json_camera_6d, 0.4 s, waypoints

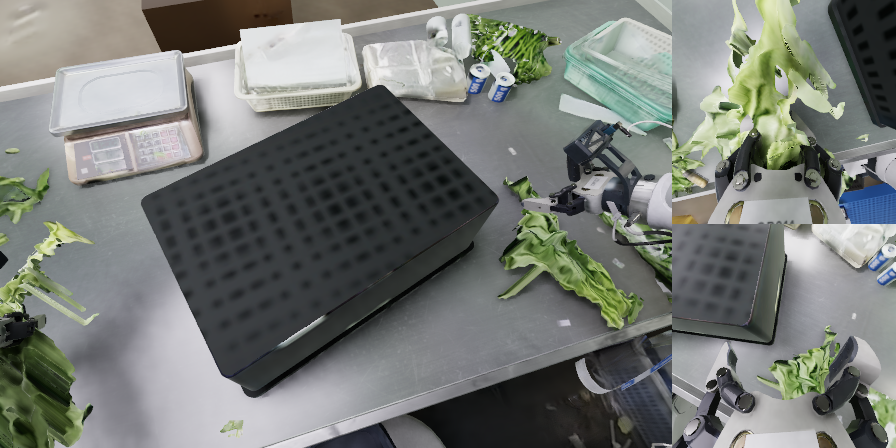R 376 -75 664, -53 -25 81, 75 -58 31, 126. L -501 160 599, 0 6 100, 100 -2 0, 25. Camera 798, 0 -47 -88
{"right": {"position": [0.376, -0.075, 0.664], "rotation": [-0.394, -0.774, -0.495, 0.753, -0.581, 0.309], "gripper": 0.126}, "left": {"position": [-0.501, 0.160, 0.599], "rotation": [-0.021, -0.998, 0.062, 1.000, -0.021, 0.005], "gripper": 0.025}}

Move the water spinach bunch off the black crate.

{"right": {"position": [0.376, -0.075, 0.664], "rotation": [-0.394, -0.774, -0.495, 0.753, -0.581, 0.309], "gripper": 0.126}, "left": {"position": [-0.529, 0.220, 0.699], "rotation": [-0.056, -0.997, 0.060, 0.998, -0.054, 0.025], "gripper": 0.015}}
